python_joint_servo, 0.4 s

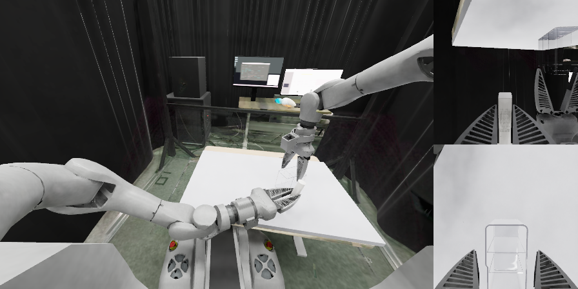R joints 37 -36 -156 -75 39 7 58, 305 -333 102, 0 1 -100, 94 33 0, 87. L joints 21 32 122 -103 132 34 -22, 131 -257 147, 33 -94 0, 94 33 3, 20. Base. Camera -244 26 570, 87 0 -50, 0 -100 0
right.servo_j([0.645, -0.629, -2.722, -1.301, 0.674, 0.130, 1.016])
right.gripper.move(0.087)
left.servo_j([0.374, 0.553, 2.127, -1.802, 2.303, 0.590, -0.378])
left.gripper.move(0.020)
base.move(0.000, 0.000, 0.000)

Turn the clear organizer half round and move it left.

right.servo_j([0.617, -0.624, -2.722, -1.292, 0.671, 0.129, 0.997])
right.gripper.move(0.088)
left.gripper.move(0.008)
